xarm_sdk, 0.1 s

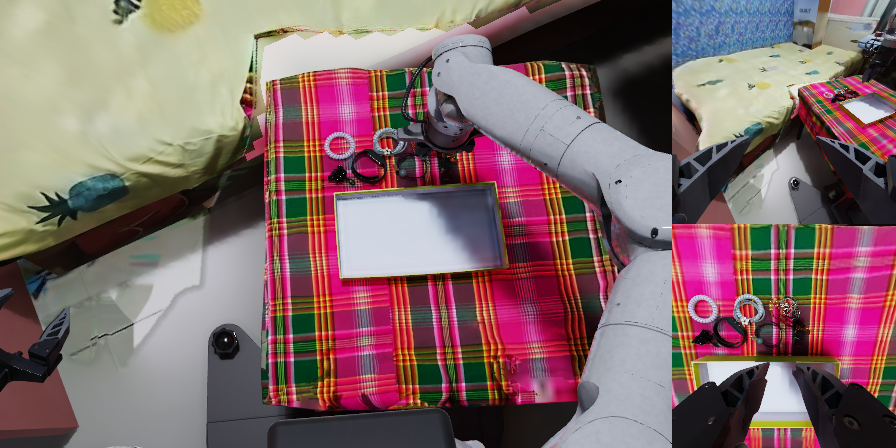R 484 -185 114, 0 0 -100, -1 -100 0, 33. L 256 403 261, 75 -33 -57, -38 -92 3, 79. Camera 86 14 1169, 27 -2 -96, -8 -100 0
right.set_servo_cartesian([484.5, -185.0, 113.9, -180.0, 0.0, -0.6])
right.set_gripper_position(355)
left.set_servo_cartesian([256.3, 403.2, 261.1, 176.9, -55.2, -20.0])
left.set_gripper_position(850)

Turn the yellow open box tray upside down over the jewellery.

right.set_servo_cartesian([485.2, -186.6, 115.1, -180.1, -0.2, -0.4])
right.set_gripper_position(348)
